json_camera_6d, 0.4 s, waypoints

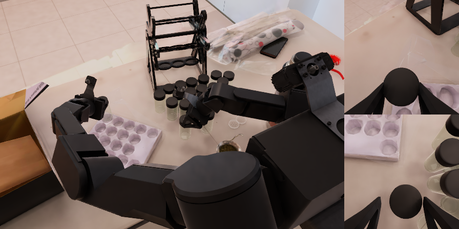R 51 15 1024, -53 42 74, 30 -72 63, 56. L -255 -42 1065, 25 -22 94, 95 25 -20, 42. Camera 897, 0 -65 -76
{"right": {"position": [0.051, 0.015, 1.024], "rotation": [-0.794, -0.551, -0.257, 0.298, -0.721, 0.626], "gripper": 0.056}, "left": {"position": [-0.255, -0.042, 1.065], "rotation": [0.194, -0.944, -0.268, 0.948, 0.251, -0.196], "gripper": 0.042}}

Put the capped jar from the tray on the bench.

{"right": {"position": [0.102, -0.010, 0.988], "rotation": [-0.700, -0.689, -0.189, 0.501, -0.661, 0.558], "gripper": 0.058}, "left": {"position": [-0.247, -0.069, 1.031], "rotation": [0.174, -0.946, -0.273, 0.947, 0.237, -0.217], "gripper": 0.000}}
